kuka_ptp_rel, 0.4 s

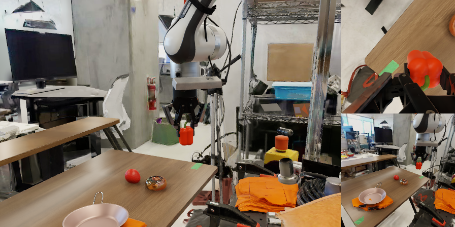R joints 1 24 -18 -124 11 146 23, 538 -160 141, -3 1 -100, 73 69 -1, 43. Camera 160 694 398, 44 -87 -20, -89 -45 0

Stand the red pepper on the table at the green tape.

PTP_REL {A1 -4.57, A2 2.96, A3 0.20, A4 3.18, A5 1.17, A6 -0.18, A7 -5.10}
GRIP(2.1)
